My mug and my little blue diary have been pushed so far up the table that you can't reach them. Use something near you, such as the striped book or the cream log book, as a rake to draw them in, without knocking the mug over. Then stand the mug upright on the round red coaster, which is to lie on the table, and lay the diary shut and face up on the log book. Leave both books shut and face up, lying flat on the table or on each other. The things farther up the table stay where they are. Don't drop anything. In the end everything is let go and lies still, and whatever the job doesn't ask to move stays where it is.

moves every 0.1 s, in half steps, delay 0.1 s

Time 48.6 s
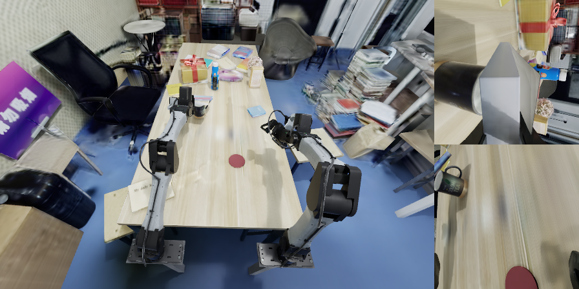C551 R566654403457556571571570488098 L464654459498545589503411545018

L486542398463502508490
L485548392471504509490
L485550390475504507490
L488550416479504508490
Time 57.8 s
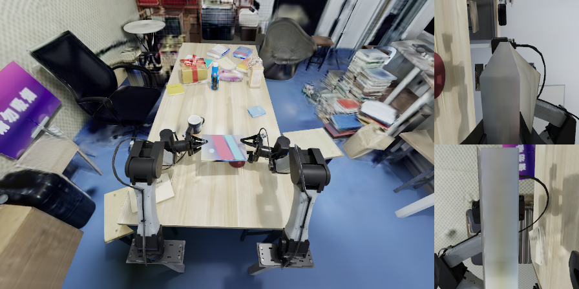C551 R532664387403500523500600500098 L491664391598499518498400501018

R496498502
R496498502
R496498502
R496498502
R496498502
R496498502
hold
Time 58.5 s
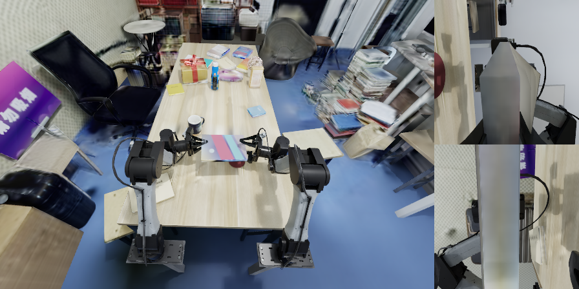C551 R531664387403500522500600500098 L491664391598499518498400501018

hold
hold
hold
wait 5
R500498502502500500460
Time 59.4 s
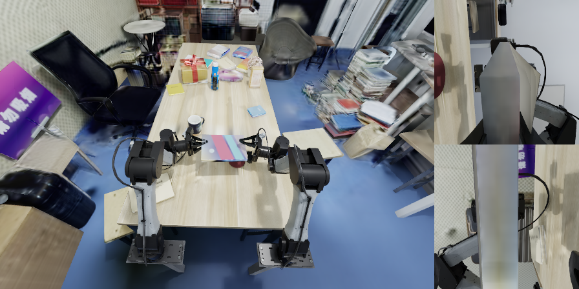C551 R531664387402500522500600500098 L491664391598499518498400501018

R500498502502500500460
R500498502502500500460
R500498502502500500460
R500500502500500500460
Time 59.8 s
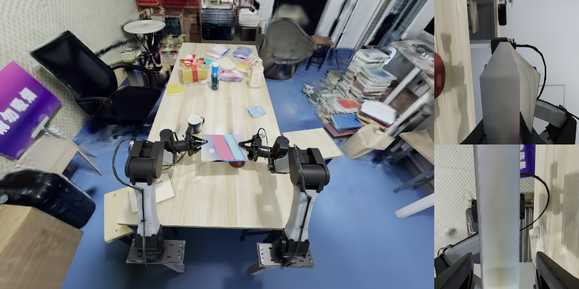C551 R531664387402500522500600500038 L491664391598499518498400501018

R500500500500500500473
R500500500500500500483
R500500500500500500483
R500500500500500500483
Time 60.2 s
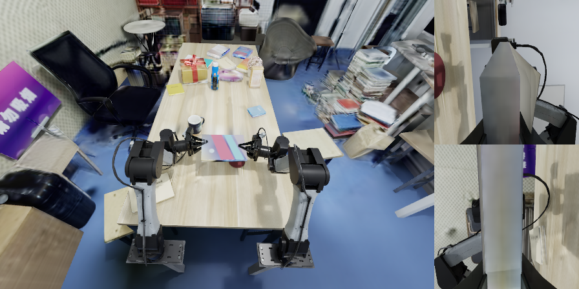C551 R531664387402500522500600500018 L491664391598499518499400501018

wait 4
L500500500500500500540
L500498500500500500540
L500500500500500500540
R500490500 L500498500502500500540
R500490500 L500500500500500500534
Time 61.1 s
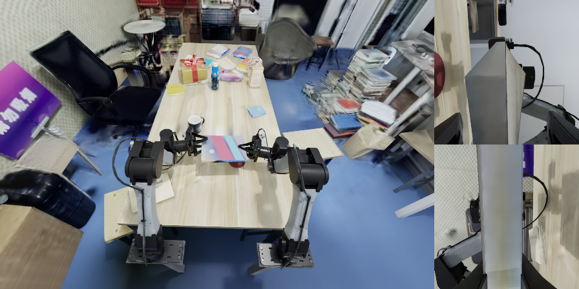C551 R531665387402500522500600499018 L491664391598499518498400502084

R500490500 L500500500500500500514
R500490500
R500490500
R500490500
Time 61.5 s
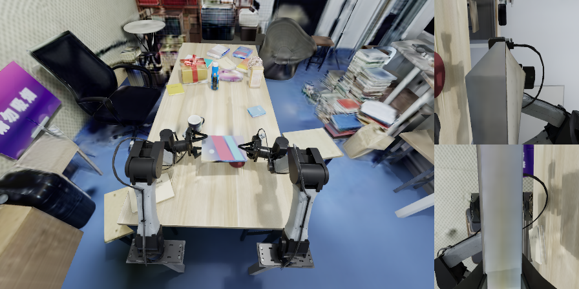C551 R531665387402500522500600499018 L491664391598499518498400502098

R500490500
R500490500 L483500504500496500500
R500490500 L467500511500492500500
R500490500 L442498520502484500500
R500490500 L418498532504478502500
R500492500 L421498530504478502500
R500492500 L442490536517476510500
R500492500 L463480542530474519500
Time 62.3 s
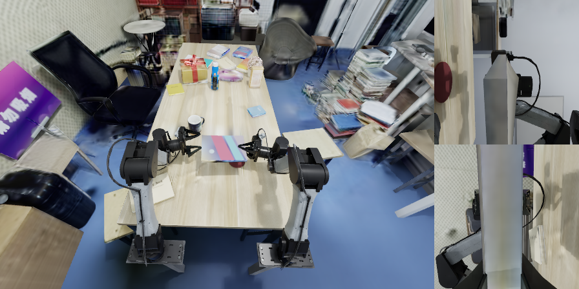C551 R531665387402500522500600499018 L481665395596500528499400505098

R514494520502508498490 L475472548543472531500
R526498539500516496490 L477468550554472538500
R540498562502526496490 L480476540556478540500
R552496580507534495490 L485486533550482539500
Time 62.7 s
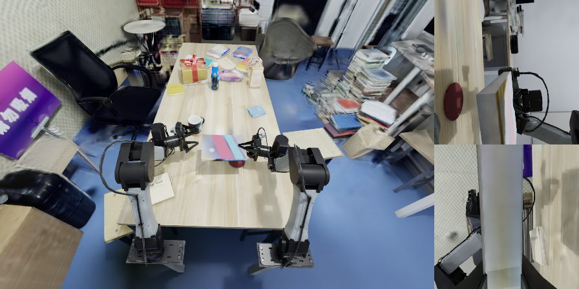C551 R531665389403501524500600496018 L479662400592508538511401495098

R563498591505540494490 L485494527542486539500
R549506567503530494490 L488496521533490528500
R550514565501530494490 L490492515531492529500
R551518570498530496490 L493496509527494531500
